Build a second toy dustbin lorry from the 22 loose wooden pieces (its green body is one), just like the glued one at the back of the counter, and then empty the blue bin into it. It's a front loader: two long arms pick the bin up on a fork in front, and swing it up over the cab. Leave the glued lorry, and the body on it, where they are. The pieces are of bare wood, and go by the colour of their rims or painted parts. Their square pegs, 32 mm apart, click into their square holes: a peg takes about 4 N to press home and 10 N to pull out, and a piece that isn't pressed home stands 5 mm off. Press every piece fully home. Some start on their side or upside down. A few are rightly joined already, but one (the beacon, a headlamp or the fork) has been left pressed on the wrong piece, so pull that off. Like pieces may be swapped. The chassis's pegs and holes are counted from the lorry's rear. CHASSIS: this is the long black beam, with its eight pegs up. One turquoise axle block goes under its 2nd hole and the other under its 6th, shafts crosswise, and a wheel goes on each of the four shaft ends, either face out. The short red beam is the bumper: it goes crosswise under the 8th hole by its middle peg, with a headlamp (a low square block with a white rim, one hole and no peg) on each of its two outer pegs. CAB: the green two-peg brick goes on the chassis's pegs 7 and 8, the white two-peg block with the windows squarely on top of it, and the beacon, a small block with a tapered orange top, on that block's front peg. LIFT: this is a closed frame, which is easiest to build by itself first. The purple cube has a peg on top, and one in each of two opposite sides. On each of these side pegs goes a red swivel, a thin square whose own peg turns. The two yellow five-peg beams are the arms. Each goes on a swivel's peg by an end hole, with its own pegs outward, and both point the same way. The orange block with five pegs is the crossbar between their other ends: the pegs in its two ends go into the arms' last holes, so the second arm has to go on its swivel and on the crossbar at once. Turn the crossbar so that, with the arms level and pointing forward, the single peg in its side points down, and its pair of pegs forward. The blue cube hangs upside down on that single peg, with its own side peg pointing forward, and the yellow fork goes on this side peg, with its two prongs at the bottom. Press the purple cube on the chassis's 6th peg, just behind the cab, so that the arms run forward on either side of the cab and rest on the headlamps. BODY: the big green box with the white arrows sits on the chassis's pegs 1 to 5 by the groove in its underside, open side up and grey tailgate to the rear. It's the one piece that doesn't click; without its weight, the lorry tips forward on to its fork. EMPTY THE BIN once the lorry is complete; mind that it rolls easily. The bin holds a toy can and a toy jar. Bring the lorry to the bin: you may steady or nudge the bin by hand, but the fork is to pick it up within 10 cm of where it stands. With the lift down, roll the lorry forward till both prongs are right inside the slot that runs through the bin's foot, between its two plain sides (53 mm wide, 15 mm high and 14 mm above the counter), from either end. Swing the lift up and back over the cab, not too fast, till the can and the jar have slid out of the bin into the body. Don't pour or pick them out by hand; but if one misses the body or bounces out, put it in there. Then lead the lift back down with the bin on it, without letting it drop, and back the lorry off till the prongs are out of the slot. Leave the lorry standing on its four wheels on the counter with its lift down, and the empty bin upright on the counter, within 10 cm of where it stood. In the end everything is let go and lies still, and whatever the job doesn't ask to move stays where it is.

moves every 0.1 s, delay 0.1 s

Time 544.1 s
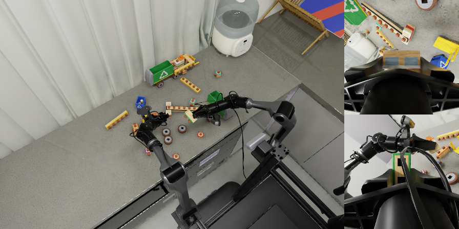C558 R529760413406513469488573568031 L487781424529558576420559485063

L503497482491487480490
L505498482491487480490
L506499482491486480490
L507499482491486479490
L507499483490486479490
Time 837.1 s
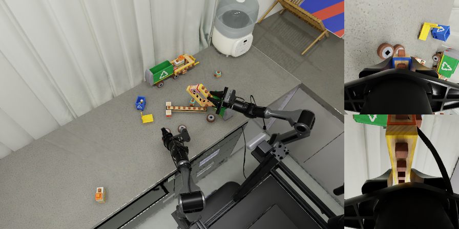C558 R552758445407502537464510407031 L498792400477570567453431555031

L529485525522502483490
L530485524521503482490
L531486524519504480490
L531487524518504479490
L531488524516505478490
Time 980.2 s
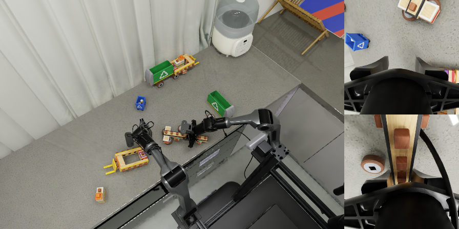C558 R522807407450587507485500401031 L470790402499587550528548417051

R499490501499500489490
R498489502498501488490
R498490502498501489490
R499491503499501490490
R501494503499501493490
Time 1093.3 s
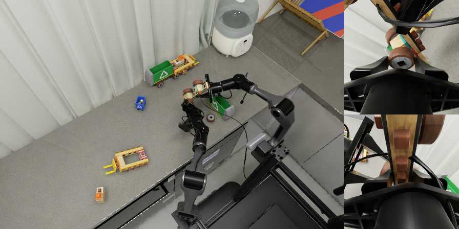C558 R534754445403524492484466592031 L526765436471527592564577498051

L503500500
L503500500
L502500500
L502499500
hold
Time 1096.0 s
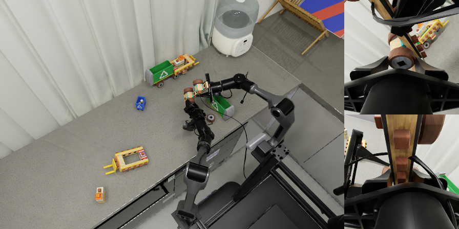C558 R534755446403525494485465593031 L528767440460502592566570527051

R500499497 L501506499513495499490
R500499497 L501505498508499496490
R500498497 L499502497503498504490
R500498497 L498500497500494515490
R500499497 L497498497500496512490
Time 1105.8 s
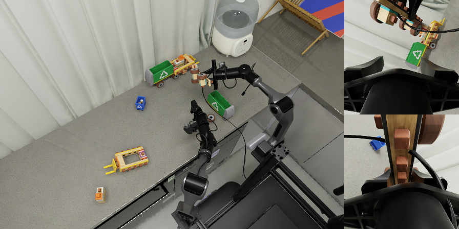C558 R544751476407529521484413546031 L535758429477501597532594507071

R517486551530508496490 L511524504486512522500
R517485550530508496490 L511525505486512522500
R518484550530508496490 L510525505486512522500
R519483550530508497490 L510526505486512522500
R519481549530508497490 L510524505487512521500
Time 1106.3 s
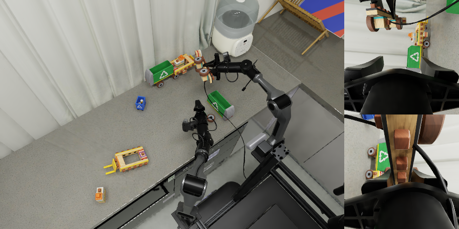C558 R549751492409525533479403515031 L538764431490511599502599489071

R519480548530508497490 L510521505489512521500
R519479545529508497490 L510520505490512520500
R515480534522507499490 L508518504491509513500
R514480530520507499490 L507519505492508511500
R513480527520507499490 L506519505492508511500
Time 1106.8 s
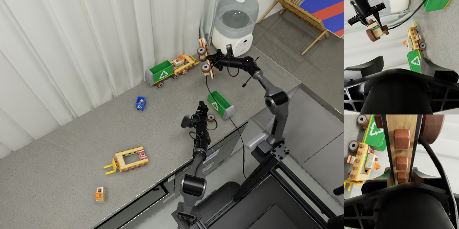C558 R553750504410519540476403491031 L541766431500517599479596483071

R513480526520507499490 L505520505492507510500
R513480522517506499490 L505519505492506508500
R512480519515506500490 L505519504493505506500
R511480516514506500490 L504518504493505505500
R511479515514506500490 L504518504493504504500
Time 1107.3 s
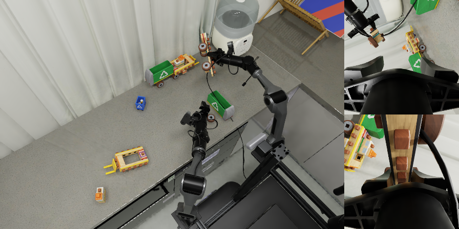C558 R554749510411513544474406476031 L542768432505522597464592481071

R511480515513505499490 L504518504494505505500
R511480515513505499490 L504517503494504504500
R511480514513505499490 L504518503493504503500
R509481510511505500490 L503516503494503502500
R508481507508505500490 L502514503495502499500
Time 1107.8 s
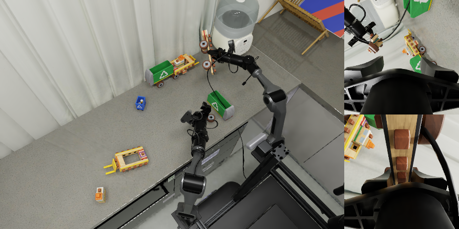C558 R556749514412510547472410467031 L543770433509525596454587481071

R507481505507504501490 L501513502495500497500
R507482504506504501490 L502512502496500497500
R507482503505504501490 L502512502496500497500
R507483503505504500490 L502512502496500496500
R506484502504503500490 L502510501496500497500
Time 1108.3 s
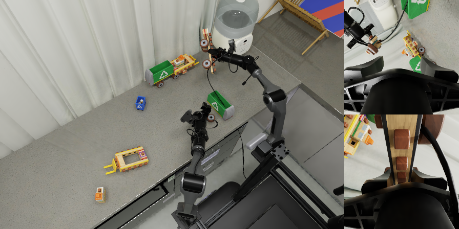C558 R556748516413509549472410466031 L543772433509527596455587480071

R505485500504501500490 L501506500497500498500
R503488498 L500502500
R501493498
R500498498
hold
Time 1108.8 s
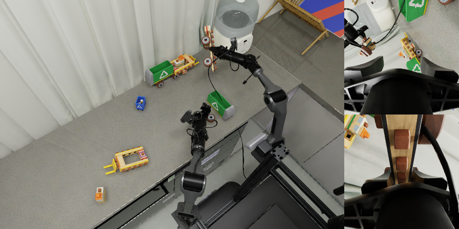C558 R558744516414507550471412463031 L543773433510529595456587478071

hold
hold
hold
R501500504507501499490 L502505502498504506500
R503499508514502497490 L504510503497509513500
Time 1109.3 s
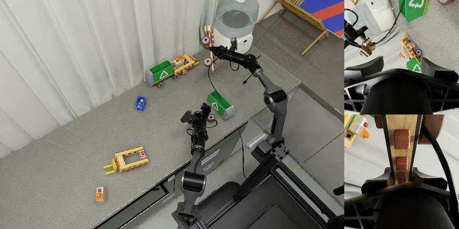C558 R558743516414505550471414458031 L543774433511530595453585478071

R503500508512502498490 L506513504495513517500
R502503507506502499490 L507515504495515519500
R501506504 L507514504495516520500
R500508503 L506514503496516520500
R500509502 L506514503496516519500
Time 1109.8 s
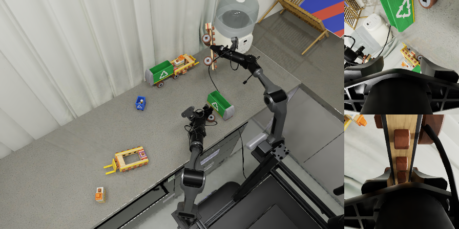C558 R559742518415501553468419451031 L545780435521540589431571484071

R499508502 L506514503497516519500
R499507501 L507514503497517517500
R500506501 L507514503497517517500
R499505501 L507513503497518517500
R499504501 L507513502497517516500
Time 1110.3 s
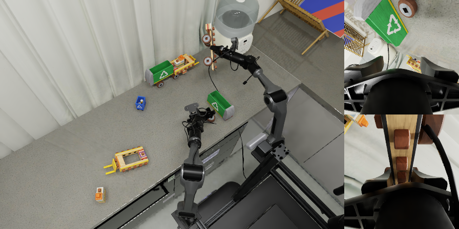C558 R559743518415502553468418452031 L548786437530551581414550500071

R500502501 L506513501497518515500
L506513501497518515500
L507513501497519514500
L507512501498519514500
L507512500498520513500
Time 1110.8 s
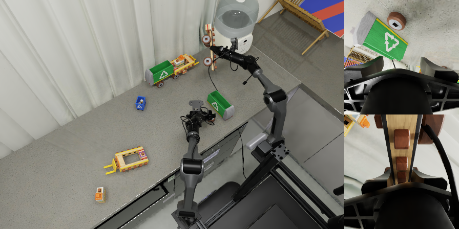C558 R559744518415502553468418453031 L549793439538562569408530523071

L507511500498520513500
L507511499498520512500
L508510499499520511500
L508510498499520511500
L508509498499520510500
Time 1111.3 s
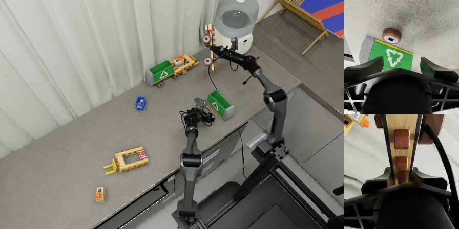C558 R559744518415502553468418453031 L551800441543571556414512550071

L506504496499514506500
L506502496499512505500
L506501496499512504500
L506500496499513504500
L506498494498509501500
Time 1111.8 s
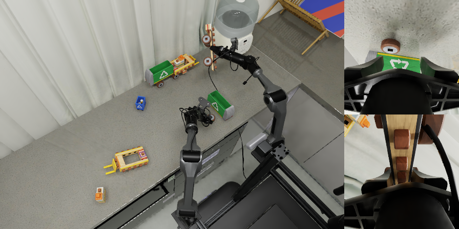C558 R559744518415502553468418453031 L551805442544577546426502568071

L506498494498509501500
L506499494499510502500
L506500494499513504500
L506498493499509502500
L506494492498505499500
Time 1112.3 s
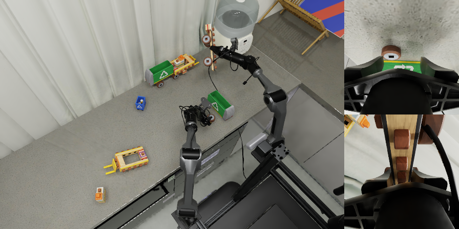C558 R559744518415502553468418453031 L552808442545580540436497577071

L506491493498502497500
L506490493498501496500
L506491493498500496500
L506491493498500496500
L506491494499499496500
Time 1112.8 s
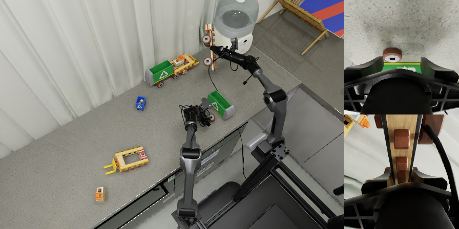C558 R559744518415502553468418453031 L552809442545581538438498578071

L505492495499499497500
L503495497
L502499498
L502501498
hold
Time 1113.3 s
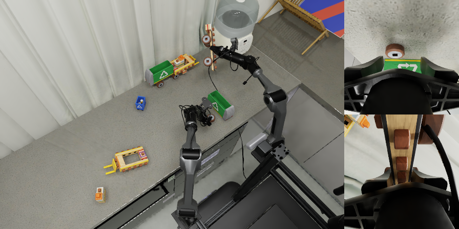C558 R559744518415502553468418453031 L553806441547580538437499578071

hold
hold
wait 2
L515500503
L527500505
L525499505
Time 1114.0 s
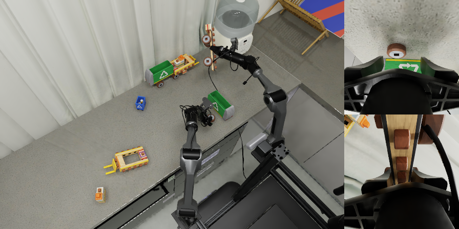C558 R559744518415502553468418452031 L557806441548579538437501578071

L518508507
L510515509
L506517511
L503516512503499501500
L502512512503499501500
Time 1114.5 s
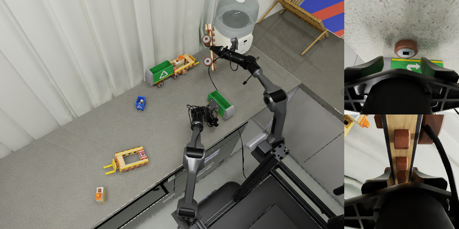C558 R559744518415502553468418453031 L564811441548580536438503578071

L500510511503500501500
L501509509
L501505508503500501500
L502503509504500501500
L502504509504500501500
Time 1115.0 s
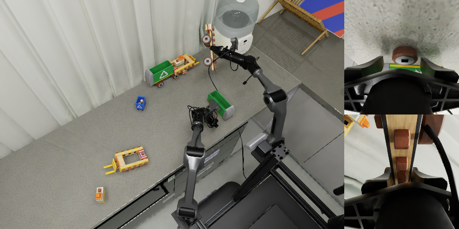C558 R559744518415502553468418453031 L564815443548580536437502578071

L502506508503500501500
L501506508
L500503507
L499500507503500501500
L499498507504500501500
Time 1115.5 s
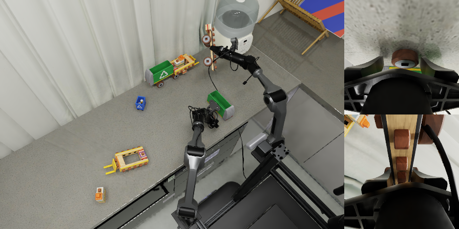C558 R559744518415502553468418453031 L565817443547581536437503578071

L499497507504500501500
L499498506503500501500
L500498504
L500499503
L500499502
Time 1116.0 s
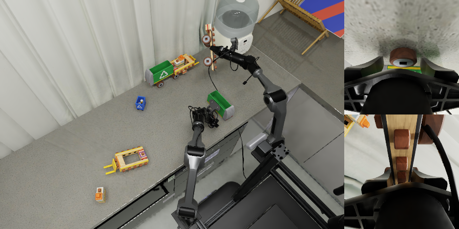C558 R559744518415502553468418453031 L565817444547580538437501578071

hold
hold
hold
L499500500500500500460
L499500500500500500460
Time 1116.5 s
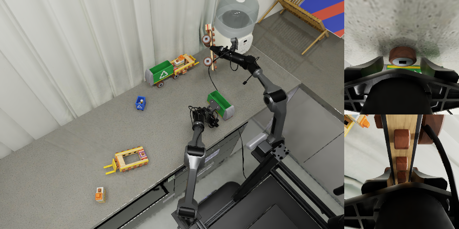C558 R559744518415502553468418453031 L565817445547580538437500578053

L499500500500500500460
L499500500500500500460
L499500500500500500460
L499500500500500500460
hold
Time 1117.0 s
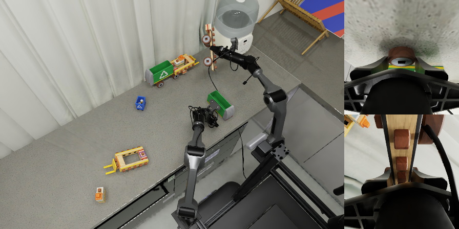C558 R559744518415502553468418453031 L565817445547580538437500578050

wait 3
L499488500
L499476500
L489469495500497500490
L478467490499493499490
L474469488499492499490
R499501496495499501490 L467478486498492500490
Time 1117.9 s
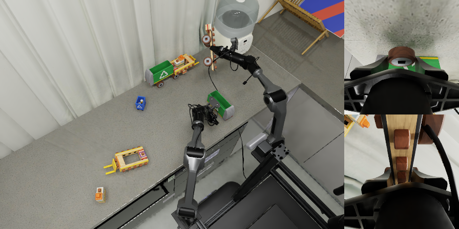C558 R559744518415502553468418453031 L561806444546579542434498575050

R498502493490498501490 L462486484498492500490
R497503491487498501490 L459490483497492500490
R498501493491499501490 L472495488498494500490
R497501489491499501490 L473495489499494500490
R495500483490499502490 L470496486499494500490
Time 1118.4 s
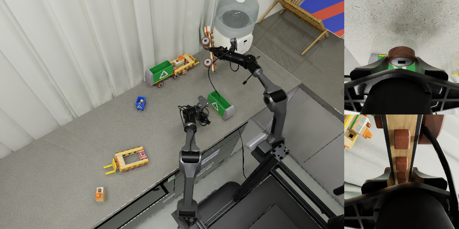C558 R558746516414509550471411464031 L546800439541579545426499568050

R494500478487499502490 L463495485499493500490
R495500483490499501490 L472496491500495500490
R494503482490499501490 L471497491500495499490
R493506479488499501490 L469498489499494499490
R493507477486500501490 L464498486499493499490
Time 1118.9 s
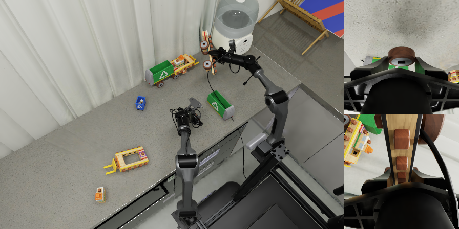C558 R555746508412514544474406478031 L533797434536580548422498562050

R495505484490501501490 L475500491499495498490
R495505483490501501490 L474500490499494498490
R494507481488501501490 L471501488498494498490
R493508477486501502490 L465501485498493498490
R495506484490501501490 L476502489498495498490
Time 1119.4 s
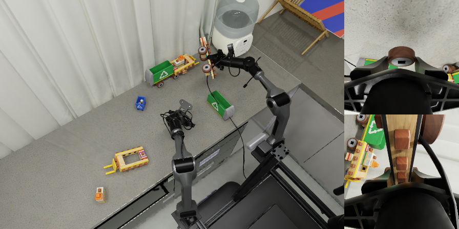C558 R553748498410521539475403494031 L519794430531579552416497554050

R494507482490501501490 L475504488498494498490
R493509479488501501490 L472505486497492498490
R492510477486501502490 L469505486497491498490
R490512471483500502490 L479505490498493498490
R489513467481499502490 L491506494498496498490
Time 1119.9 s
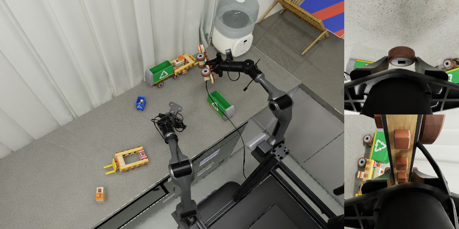C558 R550750488409526533477403512031 L505793426525579556411497545050

R491511475485500501490 L500508497498499498490
R491512474484500501490 L502508499498500498490
R490514472483501502490 L502508499498500498490
R491513478486501501490 L502508499498499498490
R490514476484501501490 L502508499498499498490
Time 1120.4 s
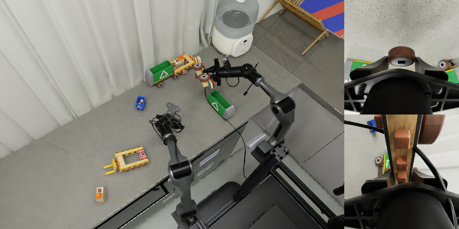C558 R546753474408531523478408533031 L505793425525579556411497545050

R488514471482500502490 L502506500
R491513477485501502490 L501504501
R489514475484500502490 L501503501
R488515471481500502490 L500502501
R490513477484500502490
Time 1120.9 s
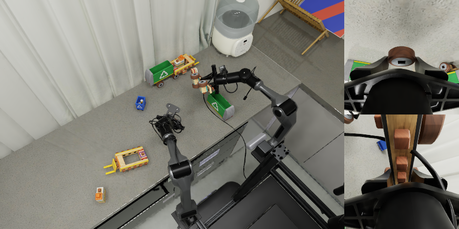C558 R543755462407533514478417551031 L505794425526580555410499544050

R489514474482500502490
R487515469480499502490
R490513478484500501490
R490514476483499501490
R489514475482499501490
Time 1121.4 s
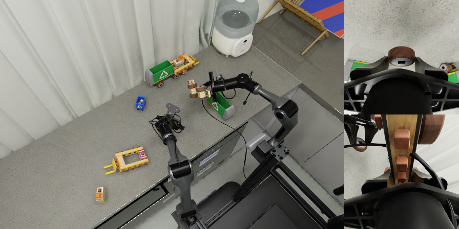C558 R539758450406533504478429567031 L505795425526580555410499544050

R490514478483500501490
R491514480484499501490
R492513482485499501490
R493512484486500501490
R493512485487500500490
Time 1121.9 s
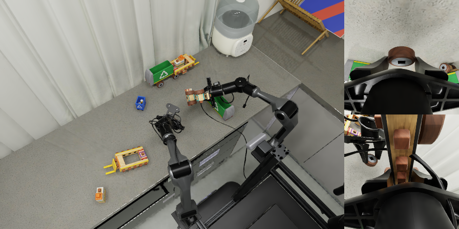C558 R536760442405531497479442578031 L505795425526580555410499544050

R494511488489499500490
R495511490489499500490
R496511490487499500490
R495512489486498500490
R495513488485498500490
